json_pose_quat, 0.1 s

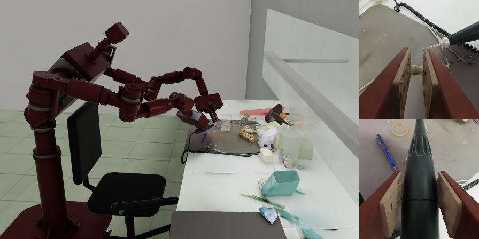R 599 35 125, 41 58 -71, 82 -57 0, 27. L 661 158 127, 39 -60 -70, -85 -53 -1, 8. Camera 672 -1712 807, -10 93 -34, 99 11 0
{"right": {"position": [0.599, 0.035, 0.125], "rotation": [0.175, -0.819, -0.426, -0.342], "gripper": 0.027}, "left": {"position": [0.661, 0.158, 0.127], "rotation": [0.181, 0.806, -0.450, 0.340], "gripper": 0.008}}

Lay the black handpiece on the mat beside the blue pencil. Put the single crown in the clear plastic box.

{"right": {"position": [0.597, 0.037, 0.124], "gripper": 0.000}, "left": {"position": [0.660, 0.170, 0.123], "rotation": [0.170, 0.821, -0.421, 0.346], "gripper": 0.000}}
